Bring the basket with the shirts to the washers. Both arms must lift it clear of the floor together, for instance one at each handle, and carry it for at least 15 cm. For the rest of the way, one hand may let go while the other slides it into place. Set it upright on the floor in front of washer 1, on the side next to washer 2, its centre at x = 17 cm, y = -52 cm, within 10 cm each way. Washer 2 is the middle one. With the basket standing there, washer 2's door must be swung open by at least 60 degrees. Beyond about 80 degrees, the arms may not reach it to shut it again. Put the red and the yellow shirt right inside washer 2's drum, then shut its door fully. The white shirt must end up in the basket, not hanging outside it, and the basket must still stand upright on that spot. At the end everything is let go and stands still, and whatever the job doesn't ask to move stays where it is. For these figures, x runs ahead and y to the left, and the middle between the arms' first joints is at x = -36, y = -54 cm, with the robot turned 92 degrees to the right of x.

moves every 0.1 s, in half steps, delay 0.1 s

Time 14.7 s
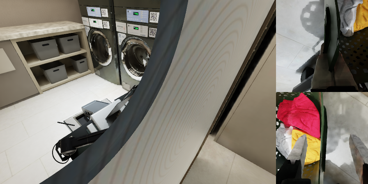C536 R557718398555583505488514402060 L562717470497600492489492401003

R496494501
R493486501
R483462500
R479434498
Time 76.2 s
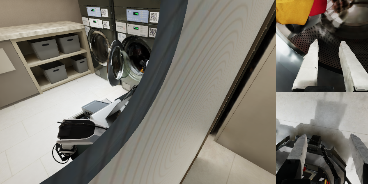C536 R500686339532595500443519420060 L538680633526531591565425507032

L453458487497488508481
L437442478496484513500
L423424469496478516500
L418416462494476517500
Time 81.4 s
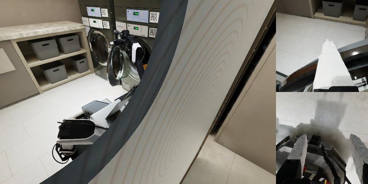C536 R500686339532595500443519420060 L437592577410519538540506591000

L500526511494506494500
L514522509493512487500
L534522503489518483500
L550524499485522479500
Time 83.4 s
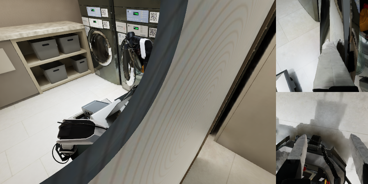C536 R500686339532595500443519420060 L483605578478550584597499525000

L571512512510520496500
L573512518514520495500
L566512513513518496500
L568514518511518494500
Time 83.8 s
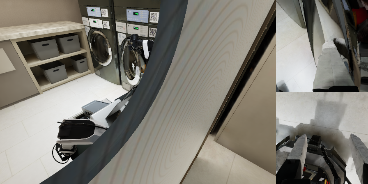C536 R500686339532595500443519420060 L494607580490544589599495514000

L569512522513520493500
L562512521511518494500
L565514523511518492500
L568512529513520490500
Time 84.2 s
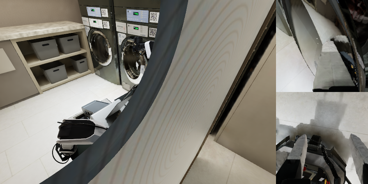C536 R500686339532595500443519420060 L507609585504535594599490500000

L552510522509516494500
L551512523507514493500
L551512529510514487500
L556514535510516487500
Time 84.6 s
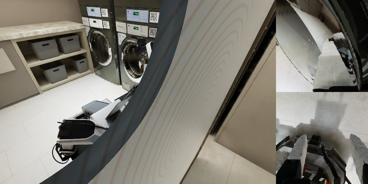C536 R500686339532595500443519420060 L516610589514528595598485490000

L558518536507518487500
L552516536509518489500
L543514533507514490500
L528512523503508494500
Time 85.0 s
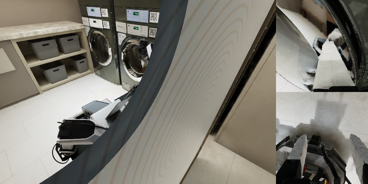C536 R500686339532595500443519420060 L527612596527518595595477477000

L524506519501506496500
L521500519503506497500
L521498519504506499500
L517500514
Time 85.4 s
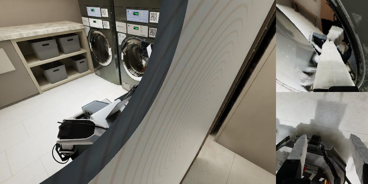C536 R500686339532595500443519420060 L530613599530516594593475474000

L514500511
L514498511500504500500
L515498513
L513498513
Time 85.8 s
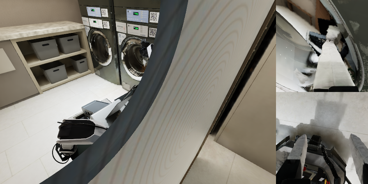C536 R500686339532595500443519420060 L532613601532515593593475472000

L511500511501502499500
L513502513
L514502511
L515504510
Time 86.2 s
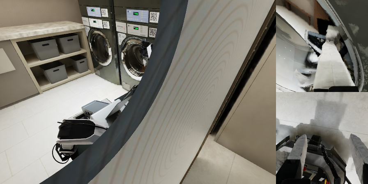C536 R500686339532595500443519420060 L533613602533515593592474471000

L515504510
L515504510
L515504510
L514504509
L515504510
L515504510
L509506497500504503540
L503508483500506506540
L498512458497510508540
L484514440494510511540
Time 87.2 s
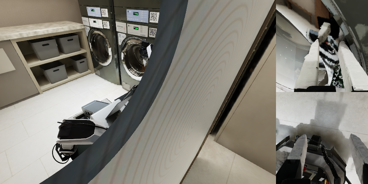C536 R500686339532595500443519420060 L532615601535516592592476470036

L478500443497506508540
L474496450499502507540
L482502456499504507527
L485506462497504506513
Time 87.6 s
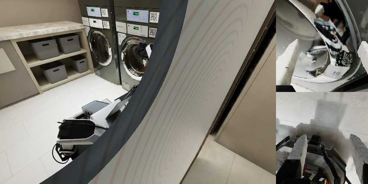C536 R500686339532595500443519420060 L529616591538521590592483465093

L485502470
L488500476499502501500
L492500480
L490500484499500501500
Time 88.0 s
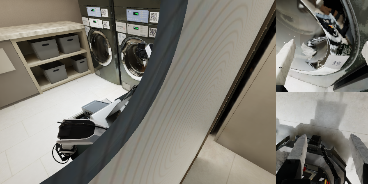C536 R500686339532595500443519420060 L527617585540523589592485463100

L493500484499500504500
L495500486
L495498486499502501500
L495500486
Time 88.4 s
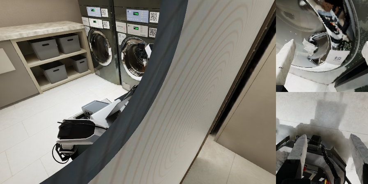C536 R500686339532595500443519420060 L526618583540525588592486463100

L494498491
L499496496
hold
hold
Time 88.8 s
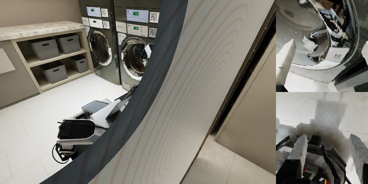C536 R500686339532595500443519420060 L526618581540525588592486463100

hold
hold
hold
hold
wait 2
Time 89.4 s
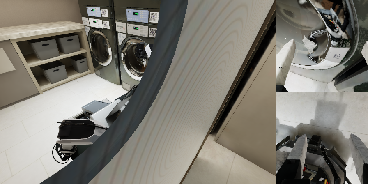C536 R500686339532595500443519420060 L526618581540525588592486463100

hold
hold
hold
hold
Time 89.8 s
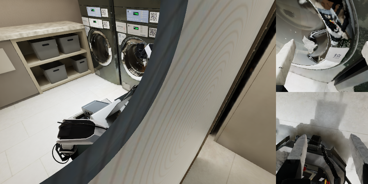C536 R500686339532595500443519420060 L526618581540525588592486463100

hold
hold
hold
hold
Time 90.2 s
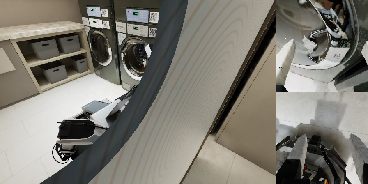C536 R500686339532595500443519420060 L526618581540525588592486463100

done
